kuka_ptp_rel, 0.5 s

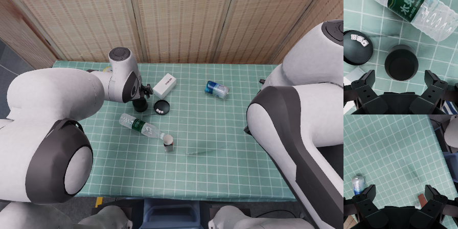R joints 13 -41 -11 -144 -7 104 79, 339 -252 369, 0 0 -100, -89 46 0, 85. L joints -8 20 -1 -127 1 148 118, 551 158 85, 2 0 -100, -13 99 -1, 85. Camera 143 -14 889, 37 1 -93, 0 -100 -1

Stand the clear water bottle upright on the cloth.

L: PTP_REL {A1 -3.88, A2 -9.86, A3 1.47, A4 -7.85, A5 3.51, A6 -0.48, A7 -24.90}
